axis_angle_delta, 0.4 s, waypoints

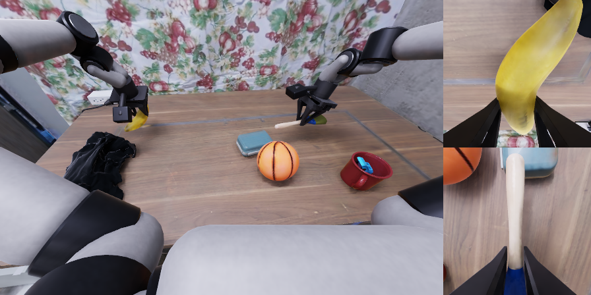R 495 -206 102, -11 25 -96, 96 26 -4, 18. L 536 346 104, 24 3 -97, -11 99 0, 35. Base. Camera 64 61 416, 70 0 -72, 0 -100 0

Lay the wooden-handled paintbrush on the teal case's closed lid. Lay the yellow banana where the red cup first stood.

right position: -2.3 10.7 0.8; rotation: -0.54 -0.78 -0.31 1.0; gripper: 0.0
left position: -10.5 -4.6 -0.3; rotation: -0.02 -0.08 -1.00 11.2; gripper: 0.0
base: 0.0 0.0 0.1
